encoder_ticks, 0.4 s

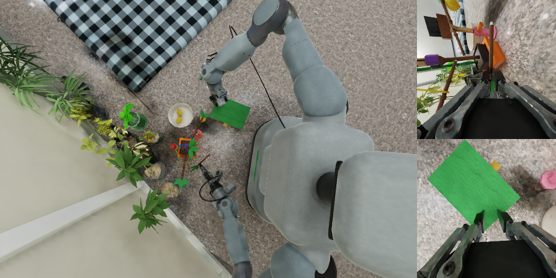R joints -11 28 -72 82 -9 19 -44, 272 -326 78, -19 26 -94, 81 59 0, 29. L joints 47 -41 55 -92 45 18 -15, 332 46 113, 61 -61 -51, -39 33 -86, 7. Camera 286 -44 1251, 2 -6 -100, -99 -15 -1
1919,2364,1229,2975,1944,2264,1542,29,2584,1583,2677,999,2563,2249,1873,7

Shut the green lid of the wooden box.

1909,2345,1258,2919,1909,2332,1548,30,2584,1583,2677,999,2563,2249,1873,0
